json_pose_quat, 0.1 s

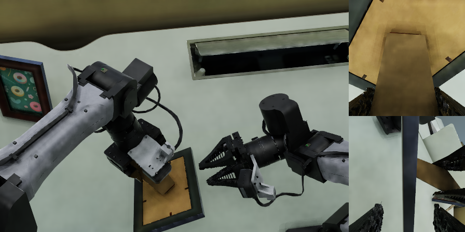R 154 -46 143, -18 94 -30, 48 35 80, 49. L 179 78 145, -36 -26 -89, -65 76 4, 56. Camera -44 51 855, 43 -5 -90, -12 -99 0
{"right": {"position": [0.154, -0.046, 0.143], "rotation": [0.218, -0.155, -0.792, -0.550], "gripper": 0.049}, "left": {"position": [0.179, 0.078, 0.145], "rotation": [0.221, 0.343, -0.911, 0.062], "gripper": 0.056}}

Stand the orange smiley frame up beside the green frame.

{"right": {"position": [0.149, -0.023, 0.137], "rotation": [0.213, -0.160, -0.792, -0.549], "gripper": 0.050}, "left": {"rotation": [0.221, 0.342, -0.911, 0.062], "gripper": 0.045}}
